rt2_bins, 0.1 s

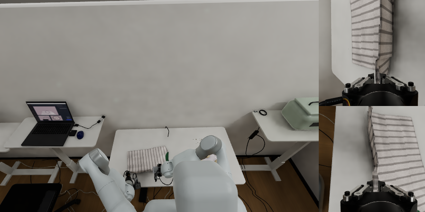R 417 120 77, 33 31 -89, 94 -4 34, 12. L 410 344 77, 71 17 -68, -67 -12 -73, 12. Camera -82 76 1356, 70 0 -72, -2 -100 -2

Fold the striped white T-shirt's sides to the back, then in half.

0 128 128 128 128 128 128 255 128 128 128 128 128 128 255
